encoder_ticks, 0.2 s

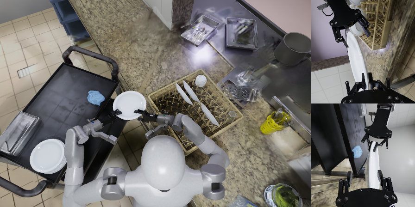R joints 36 22 -41 -118 -29 -2 53, 386 132 266, 31 90 -32, 26 24 93, 62. L joints 15 53 -30 -117 5 -38 -53, 399 246 269, 61 -72 -33, -23 23 -94, 8. Camera -91 37 1308, 47 -1 -88, -2 -100 0
2456,2302,1579,710,1718,2029,2651,62,2216,2650,1701,712,2103,1613,1447,8

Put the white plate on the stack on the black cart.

2461,2307,1577,710,1722,2029,2647,63,2216,2649,1701,712,2103,1613,1446,0
